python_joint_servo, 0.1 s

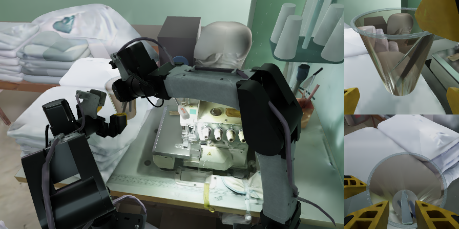R joints 56 107 91 -16 9 7, 328 218 255, 59 60 -53, 70 -71 -2, 27. L joints 35 58 19 14 55 21, 291 265 188, 90 -36 -25, -37 -93 0, 94. Camera -252 -19 699, 72 12 -68, 11 -99 -5
right.servo_j([0.979, 1.873, 1.581, -0.283, 0.164, 0.119])
right.gripper.move(0.027)
left.servo_j([0.612, 1.006, 0.324, 0.237, 0.955, 0.359])
left.gripper.move(0.094)

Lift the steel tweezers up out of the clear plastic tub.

right.servo_j([0.981, 1.838, 1.549, -0.276, 0.182, 0.107])
